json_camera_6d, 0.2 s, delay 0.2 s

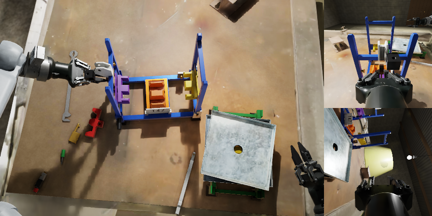R 404 119 926, -33 -89 30, 10 -35 -93, 41. L -185 -98 1014, 86 11 49, 6 95 -32, 13. Camera 1149, 0 -32 -95
{"right": {"position": [0.404, 0.119, 0.926], "rotation": [-0.937, 0.280, -0.206, 0.099, -0.355, -0.930], "gripper": 0.041}, "left": {"position": [-0.185, -0.098, 1.014], "rotation": [0.503, -0.306, -0.808, 0.059, 0.945, -0.321], "gripper": 0.013}}

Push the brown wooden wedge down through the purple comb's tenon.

{"right": {"position": [0.403, 0.119, 0.926], "rotation": [-0.937, 0.281, -0.207, 0.099, -0.355, -0.930], "gripper": 0.041}, "left": {"position": [-0.185, -0.095, 1.023], "rotation": [0.505, -0.304, -0.808, 0.060, 0.946, -0.319], "gripper": 0.000}}
